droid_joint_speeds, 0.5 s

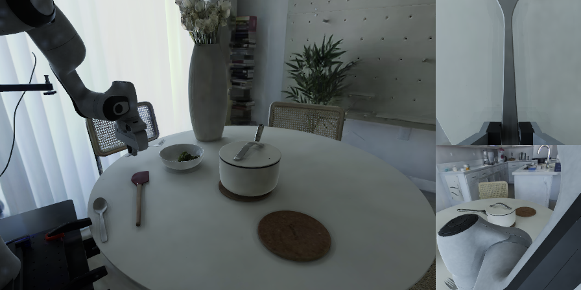R joints 56 40 -13 -111 18 150 64, 448 416 47, -1 1 -100, 20 -98 -1, 14. Camera 189 -600 484, 51 77 -38, 83 -56 -1

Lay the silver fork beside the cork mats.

[0.09, -0.43, -0.15, -0.36, -0.09, -0.06, 0.09, 1.00]
